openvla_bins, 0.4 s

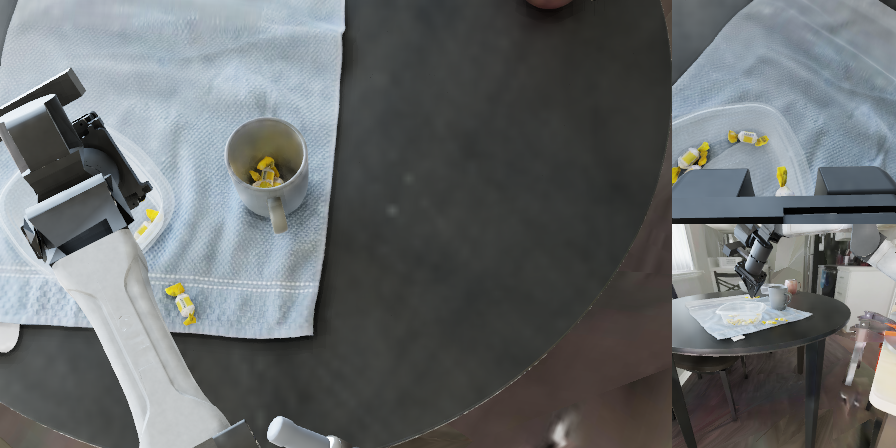R -228 -40 988, -11 -34 94, 88 -47 -7, 11. Camera 1003, 0 -36 -93

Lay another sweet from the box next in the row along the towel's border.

127 125 125 131 127 128 0
